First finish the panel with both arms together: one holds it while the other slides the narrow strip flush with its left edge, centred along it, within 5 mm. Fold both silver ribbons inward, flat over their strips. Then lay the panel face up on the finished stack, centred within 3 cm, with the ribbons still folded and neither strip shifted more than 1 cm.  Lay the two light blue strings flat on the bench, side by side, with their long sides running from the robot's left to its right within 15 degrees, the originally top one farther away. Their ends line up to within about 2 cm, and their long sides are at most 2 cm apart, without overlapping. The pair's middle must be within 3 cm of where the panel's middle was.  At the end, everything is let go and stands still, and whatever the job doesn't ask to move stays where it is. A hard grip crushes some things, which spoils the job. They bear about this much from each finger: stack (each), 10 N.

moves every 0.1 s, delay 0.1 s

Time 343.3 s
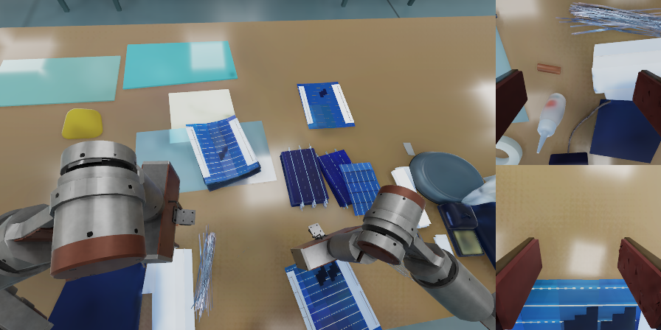C564 R552669271496599513595499533051e624624233 L468633276501600501504501400071e405599246

R500502500
R500502500
R500502500
R500502500
hold
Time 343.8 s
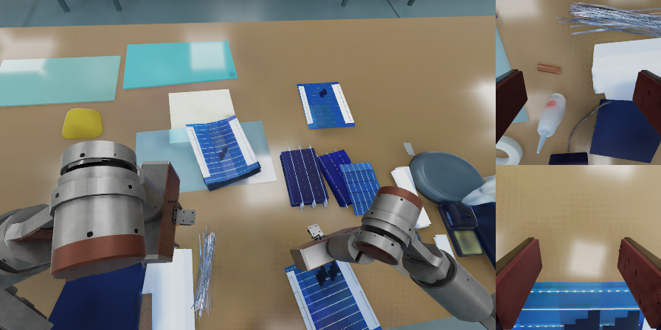C564 R552670271496599513594499533051e624624232 L468633276501600501504501400071e405599246

R500502500
R500502500
R500502500
R500502500
R500502500
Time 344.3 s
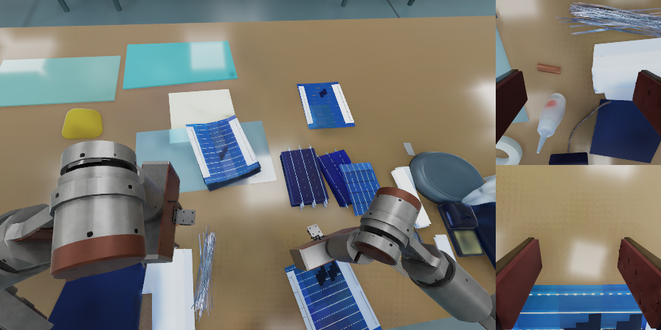C564 R552671271496599513594499533051e624624232 L468633276501600501504501400071e405599246

hold
R500502500
R500502500
R500502500
R500502500
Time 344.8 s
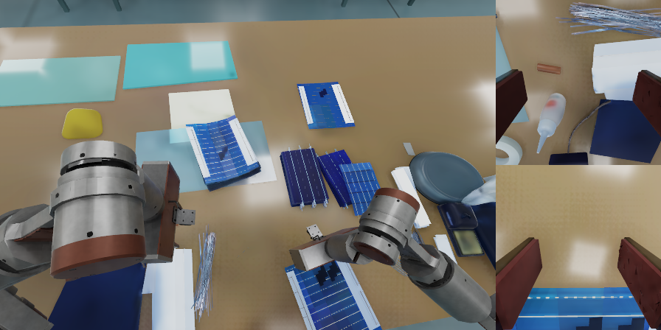C564 R552671271496599513594499533051e625625232 L468633276501600501504501400071e405599246

R500500500
hold
hold
R501499500
R501498500
hold
hold
R500499500
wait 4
R500499498
R501499497
R501500497
R501500497
